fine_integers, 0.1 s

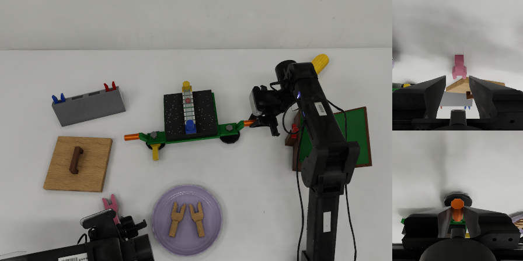R 441 -175 70, -7 54 -84, -100 -8 3, 18. L 141 222 46, 61 26 -75, -39 92 0, 37. Camera -18 -20 885, 47 2 -88, 1 -100 -2
44065,-17458,7007,-19858,18441,6219,1809,14141,22205,4601,-4779,23736,1821,3739

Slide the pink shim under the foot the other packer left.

44061,-17462,6990,-19863,18445,6216,0,14753,22582,3346,-4875,23778,1791,3802
